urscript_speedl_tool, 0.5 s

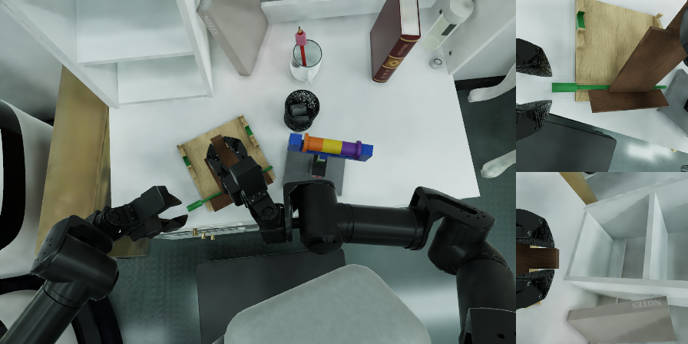R -90 829 238, -46 45 77, 87 3 50, 29. L -193 933 95, 45 86 23, 45 0 -89, 30. Camera 1003, 0 98 20, 100 0 0

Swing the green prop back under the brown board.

speedl(in_tool([-0.002, -0.002, -0.053, 0.01, 0.11, -0.02]), a=5) # right
rq_move(195) # right
speedl(in_tool([0.000, 0.000, 0.000, 0.00, 0.00, 0.00]), a=5) # left
rq_move(172) # left
